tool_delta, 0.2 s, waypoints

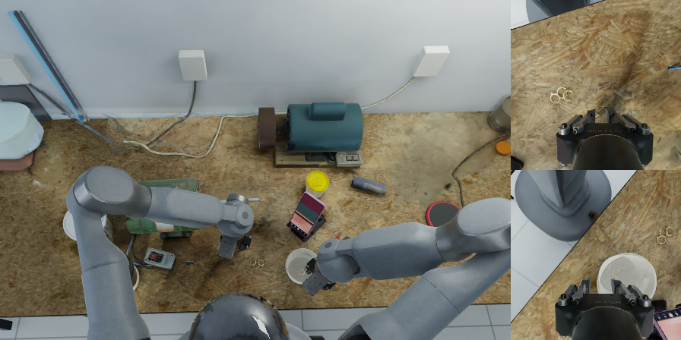R 180 1269 276, -8 99 9, -65 -11 75, 36. L -53 1315 381, 0 100 0, -97 0 25, 20. Camera 1327, 0 89 45, 100 0 0

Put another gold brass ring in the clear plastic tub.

R498503478501500504501 L500500481502500496494
